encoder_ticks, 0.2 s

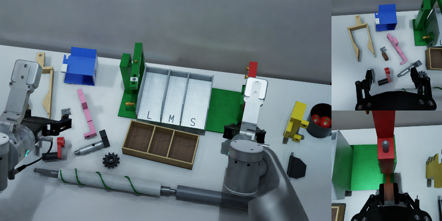R joints 42 10 -38 -76 67 47 -56, 630 -112 67, 70 -5 -71, -3 -100 4, 16. L joints -29 45 15 -112 -106 61 68, 526 294 186, 71 1 -71, 1 -100 0, 71. Camera 103 -15 1043, 48 8 -87, 15 -99 0
2521,2167,1619,1189,2810,2585,1413,16,1719,2557,2221,774,839,2746,2823,71

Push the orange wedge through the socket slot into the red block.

2540,2161,1615,1217,2805,2581,1428,0,1719,2557,2221,774,839,2746,2823,71
